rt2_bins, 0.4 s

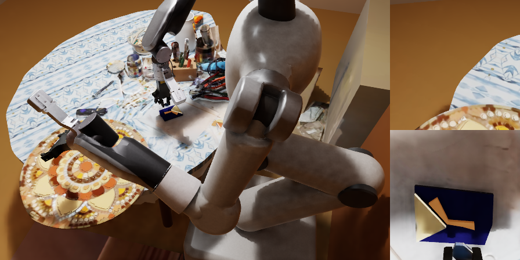R 351 -151 51, -1 -1 -100, 71 71 -1, 18. L 563 227 184, 79 -11 -60, -14 -99 -1, 69. Camera 15 655 924, 17 -62 -77, -97 -26 0

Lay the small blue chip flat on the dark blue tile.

0 132 120 127 128 128 134 238 128 128 128 128 128 128 0
